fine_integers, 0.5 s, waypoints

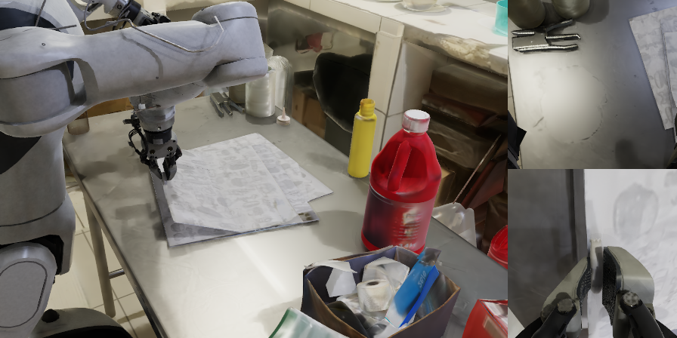R 274 16 72, 7 15 -99, 98 -22 4, 9. L 455 351 284, 78 -21 -59, -26 -96 -1, 120. Camera -80 -952 703, 45 73 -52, 85 -52 2
27418,1554,7236,-23824,-19175,-2395,851,45540,35085,28351,26834,-3633,13542,12020

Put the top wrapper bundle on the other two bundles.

27683,1265,4143,-23753,-19134,-2096,0,45540,35085,28351,26834,-3633,13542,12020
